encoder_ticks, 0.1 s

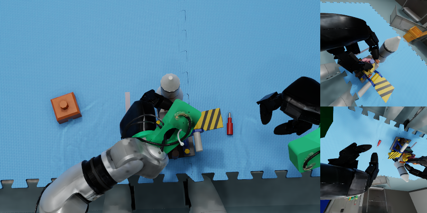R joints -58 -84 79 24 16 -46 2, 284 -208 188, -15 34 -93, 67 72 16, 18, tips -2 70 133, -2 95 131, -43 38 56. L joints -54 25 -49 -6 -83 61 85, 327 -16 157, 21 -61 -76, -94 -35 3, 19, tips 11 -74 131, 10 -96 132, -37 -38 67. Camera 79 29 1040, 29 -2 -96, -7 -100 0
1390,1096,2946,2326,2229,1525,2076,18,-2,70,133,-2,95,131,-43,38,56,1436,2332,1492,1977,1104,2737,3010,19,11,-74,131,10,-96,132,-37,-38,67

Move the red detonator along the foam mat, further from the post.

1390,1096,2946,2326,2229,1525,2076,25,-2,71,133,-2,95,131,-43,38,56,1430,2333,1502,1972,1085,2749,3024,25,11,-74,131,10,-96,132,-37,-38,67
